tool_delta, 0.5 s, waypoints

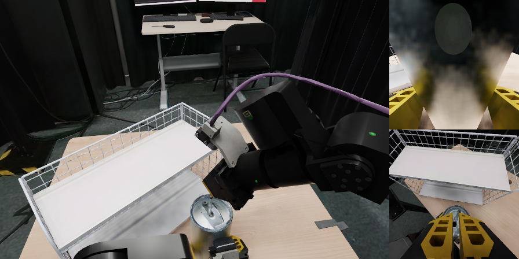R 28 334 296, -59 67 44, 60 0 80, 5. L 33 550 292, -22 3 97, 97 2 22, 87. Camera 595, 0 60 80, 100 1 0

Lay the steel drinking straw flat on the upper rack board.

R590500415501501500495 L500500499500500500473
